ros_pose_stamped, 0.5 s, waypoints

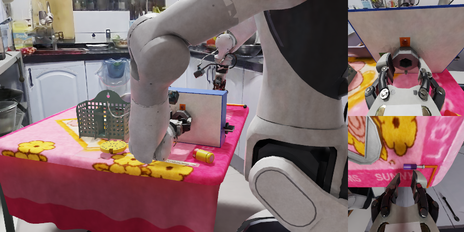R 461 -457 74, 13 2 -99, 25 -97 1, 29. L 373 14 89, 20 -98 2, -98 -20 0, 61. Camera -159 890 395, 52 -81 -28, -84 -54 0
right_pose: {position: {x: 0.4609, y: -0.4573, z: 0.0741}, orientation: {x: -0.990, y: -0.124, z: -0.065, w: 0.004}}
right_gripper: {position: 0.0286}
left_pose: {position: {x: 0.3734, y: 0.0143, z: 0.0891}, orientation: {x: 0.543, y: -0.444, z: 0.552, w: 0.451}}
left_gripper: {position: 0.0614}

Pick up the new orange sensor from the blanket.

right_pose: {position: {x: 0.4038, y: -0.5845, z: 0.0459}, orientation: {x: -0.993, y: -0.121, z: 0.002, w: -0.003}}
right_gripper: {position: 0.0300}
left_pose: {position: {x: 0.3733, y: 0.0141, z: 0.0891}, orientation: {x: 0.543, y: -0.443, z: 0.553, w: 0.451}}
left_gripper: {position: 0.0204}
